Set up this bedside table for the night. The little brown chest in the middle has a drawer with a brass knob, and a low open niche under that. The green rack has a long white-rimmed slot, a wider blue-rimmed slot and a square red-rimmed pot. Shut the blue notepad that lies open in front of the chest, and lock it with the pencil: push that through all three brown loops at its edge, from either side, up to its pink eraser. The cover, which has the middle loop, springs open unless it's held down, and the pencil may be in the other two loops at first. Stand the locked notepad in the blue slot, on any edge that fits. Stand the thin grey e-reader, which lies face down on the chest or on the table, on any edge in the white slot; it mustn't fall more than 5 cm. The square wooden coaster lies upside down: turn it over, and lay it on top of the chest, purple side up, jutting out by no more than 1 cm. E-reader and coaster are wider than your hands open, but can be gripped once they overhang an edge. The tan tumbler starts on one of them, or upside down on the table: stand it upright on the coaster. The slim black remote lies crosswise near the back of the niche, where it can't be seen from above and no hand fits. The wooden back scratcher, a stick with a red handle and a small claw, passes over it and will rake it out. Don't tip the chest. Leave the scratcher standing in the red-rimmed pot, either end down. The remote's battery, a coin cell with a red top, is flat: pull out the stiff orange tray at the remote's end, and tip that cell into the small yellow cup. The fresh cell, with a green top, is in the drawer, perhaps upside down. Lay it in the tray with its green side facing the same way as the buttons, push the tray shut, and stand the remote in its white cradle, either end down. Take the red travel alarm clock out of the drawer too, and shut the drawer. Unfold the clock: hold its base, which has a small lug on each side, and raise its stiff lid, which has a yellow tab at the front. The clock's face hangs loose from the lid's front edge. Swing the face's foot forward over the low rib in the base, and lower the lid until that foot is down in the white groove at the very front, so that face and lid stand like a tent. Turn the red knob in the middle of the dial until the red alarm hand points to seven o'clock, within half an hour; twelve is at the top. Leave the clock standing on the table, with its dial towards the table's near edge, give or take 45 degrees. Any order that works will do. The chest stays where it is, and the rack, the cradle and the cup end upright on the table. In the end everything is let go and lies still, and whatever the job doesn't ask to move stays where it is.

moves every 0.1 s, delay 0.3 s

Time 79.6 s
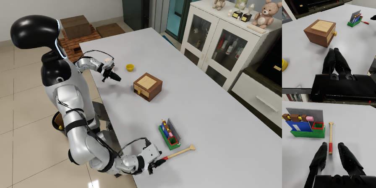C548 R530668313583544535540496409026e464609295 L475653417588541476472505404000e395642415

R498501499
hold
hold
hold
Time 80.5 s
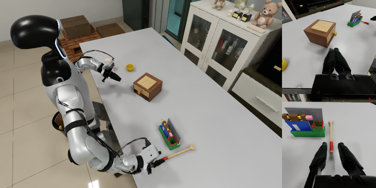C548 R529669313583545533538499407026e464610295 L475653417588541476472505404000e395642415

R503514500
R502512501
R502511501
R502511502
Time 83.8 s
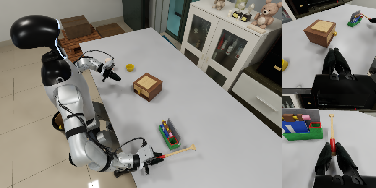C548 R529670314594526522524496403012e460620296 L475653417588541476472505404000e395642415

R456495559493471493490
R457507562490470498490
R458514563488471503490e494499498
R459518561487473506490e497498498
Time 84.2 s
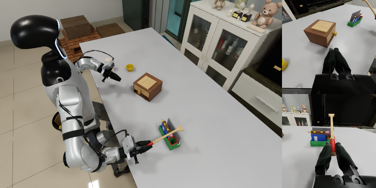C548 R516660326594501535535493407012e455624295 L475653417588541476472505404000e395642415

R459519561488476511490
R458519561488477514490
R453520557488480520490
R449521555489482525490
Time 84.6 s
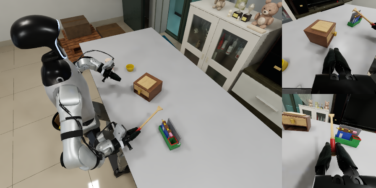C548 R502665346578511562563483424012e454623295 L475653417588541476472505404000e395642415

R457523547491487524490
R467524539493492521490
R478516523497495514490
R486507511499497508490
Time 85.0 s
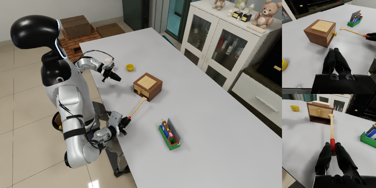C548 R487671364557534575581487443012e457622295 L475653417588541476472505404000e395642415

R492501504501499504490
R493498505
R493497505
R493497505
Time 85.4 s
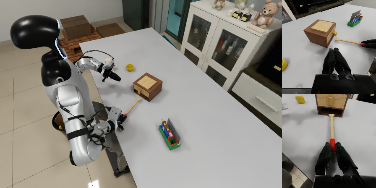C548 R481677370549545575585495447012e459626298 L475653417588541476472505404000e395642415

R495498504
R497499502
R498499501
hold
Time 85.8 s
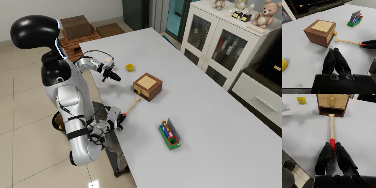C548 R480677371548545575585497448012e459626298 L475653417588541476472505404000e395642415

hold
hold
hold
R506500506
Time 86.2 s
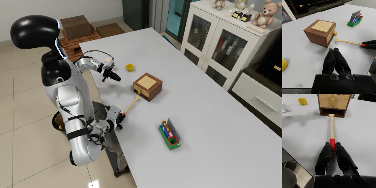C548 R480676372547545576585498448012e459626298 L475653417588541476472505404000e395642414

R511500513501500501490
R516500518
R518500517
R514501510
R512500509
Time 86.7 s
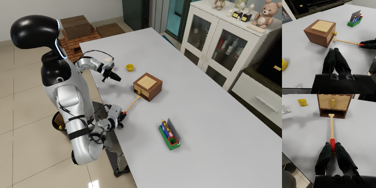C548 R481676375547545576586499448012e460627299 L475653417588541476472505404000e395642414

R513498510
R514496512
R511498507
R509498506
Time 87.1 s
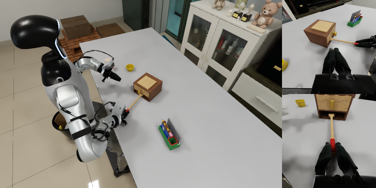C548 R485676379546545576586500448012e462629302 L475653417588541476472505404000e395642414

R509497506
R510496508
R511497507
R511497507
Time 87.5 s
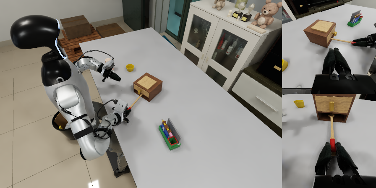C548 R487676381546546576586500448012e464630304 L475653417588541476472505404000e395642414

R511496506
R508496504
R507497502
R506497502
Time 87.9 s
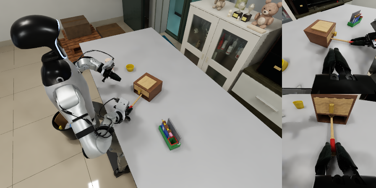C548 R489676384546546576586500448012e465631306 L475653417588541476472505404000e395642414

R506497502
R506496502
R506496502
R504497502
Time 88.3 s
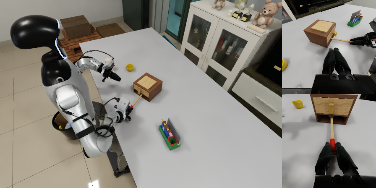C548 R489676384546546576586500448012e466631306 L475653417588541476472505404000e395642414

R502498501
hold
hold
R503499502
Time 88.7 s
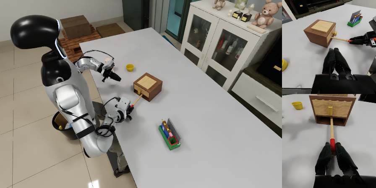C548 R490675385547545576585499448012e466631307 L475653417588541476472505404000e395642414

R504500504
R505500505
R504501505
R505501505
R504501504
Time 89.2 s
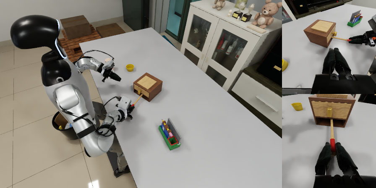C548 R492675386547545576585499448012e467631307 L475653417588541476472505404000e395642414

R505501504
R505501505
R505500505
R505501505
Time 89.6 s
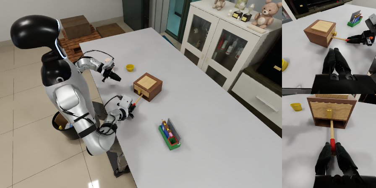C548 R493675388547545576585499448012e468632309 L475653417588541476472505404000e395642414

R505500505
R504500505
R505500505
R506500506
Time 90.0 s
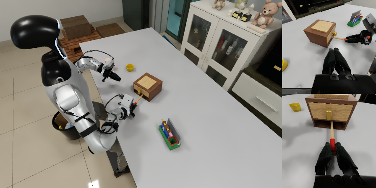C548 R495675390547545576585499448012e468633311 L475653417588541476472505404000e395642414

R505500505
R505501505
R506500505
R506500505
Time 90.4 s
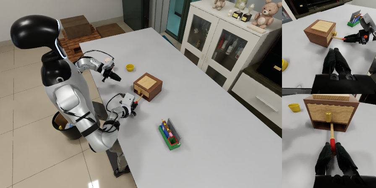C548 R496675392547545576585499448012e469633312 L475653417588541476472505404000e395642414

R506500505
R505500506
R505500505
R506500505
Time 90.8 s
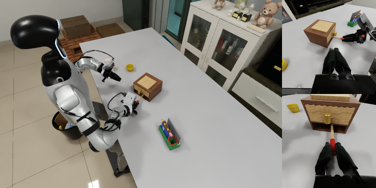C548 R498675393547545576585499448012e470634314 L475653417588541476472505404000e395642414

R506500505
R506500505
R506500505
R506500506
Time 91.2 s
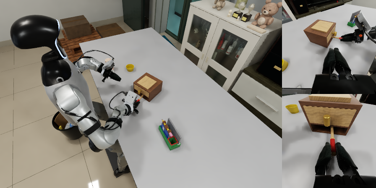C548 R499675395547545576586499448012e471634316 L475653417588541476472505404000e395642414

R506500505
R504499503
R503499501
R502498501
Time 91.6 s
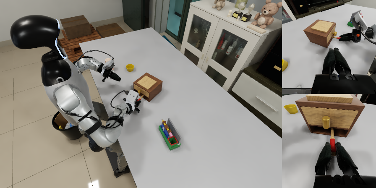C548 R501675397546545576586499448012e472635318 L475653417588541476472505404000e395642414

R502498501
R501498501
R501498501
hold
hold
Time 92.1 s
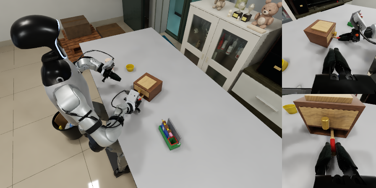C548 R501675397547546576585499448012e472635318 L475653417588541476472505404000e395642414

R499504500
R499509499
R492509490
R484507482
R478503477
R476503477
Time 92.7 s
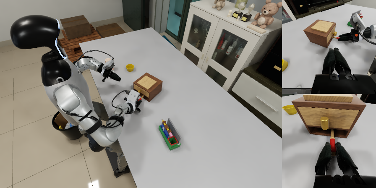C548 R501676397547545576585500447012e472635318 L475653417588541476472505404000e395642414

R476502477
R476502478
R475502477
R475502477
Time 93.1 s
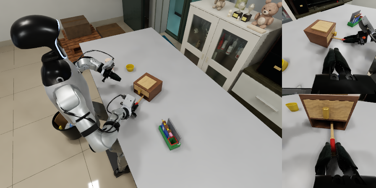C548 R496677390547545576585500447012e468634312 L475653417588541476472505404000e395642414

R475503477
R475504478
R481503485
R483504487
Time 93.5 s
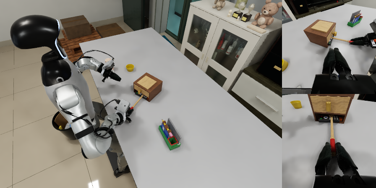C548 R490677383548545576585500447012e464631306 L475653417588541476472505404000e395642414

R483504487
R482504485
R485504489
R487502492
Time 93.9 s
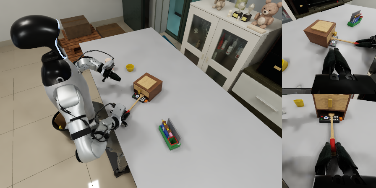C548 R485677376548544576585500447012e461629301 L475653417588541476472505404000e395642414

R487503492
R487503490
R487503491
R487503491
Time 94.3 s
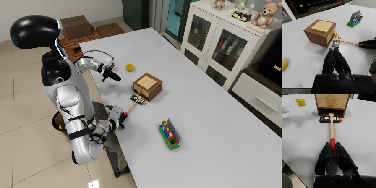C548 R482678373548544576585499447012e459628299 L475653417588541476472505404000e395642414

R486503491
R488503493
R490503495
R491503497
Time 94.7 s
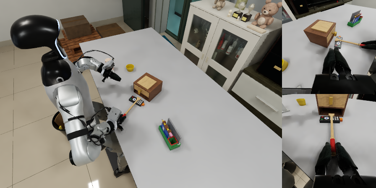C548 R480678371548544576585499447012e458627298 L475653417588541476472505404000e395642414

R492504496
R492504496
R492504497
R493503498
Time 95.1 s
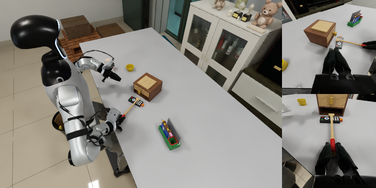C548 R479677370548543576585499447012e458626298 L475653417588541476472505404000e395642414

R496502499
R497501499
R498501499
hold
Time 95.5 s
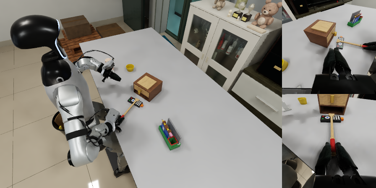C548 R478678370547544576585500448012e457626297 L475653417588541476472505404000e395642414

hold
hold
R500487500 L514515483502508503539
R501474500 L528529467503516505539
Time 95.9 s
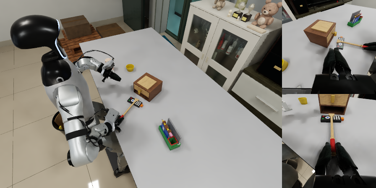C548 R477678369547545576585500448012e457625297 L475653417588541476472505404000e396643415

R510468493503494491490 L536542454504522508540
R519471488505488481490 L536548450503523509523
R528477482506483472490 L521535466502515507510
R531480480505481469490 L507520484501507505500
R533483478501479469490 L498507497
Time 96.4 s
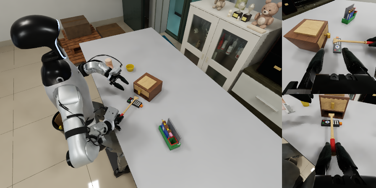C548 R479672367546543578587495452012e459620295 L486661406581545462454506411046e404643417

R534483477497478469490
R535483477492478470490
R535484476488479471490
R535484475484479474490
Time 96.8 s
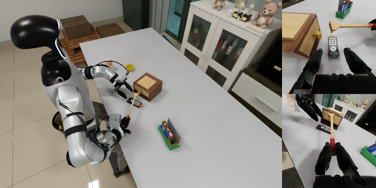C548 R488666360537526589590467472012e461616295 L489668400574550455446505416052e411644417

R535484475481480476490
R535482475477481479490
R534482475475482481490
R532481474473484484490
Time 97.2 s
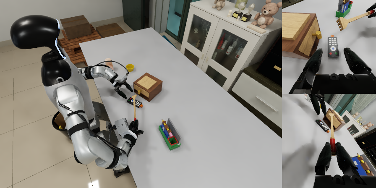C548 R498663353519531593578438505012e466614297 L489668400574550455446505416052e411644417

R530481474472485486490
R530477472471487488490
R529475472470489489490
R528470468469492490490
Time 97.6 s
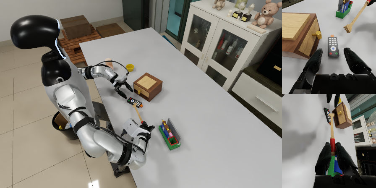C548 R508659345504556583558431544012e473610301 L489668400574550455446505416052e411644417

R527467466468495491490
R529461463468502491490
R529457461469509491490
R529458461473519492490
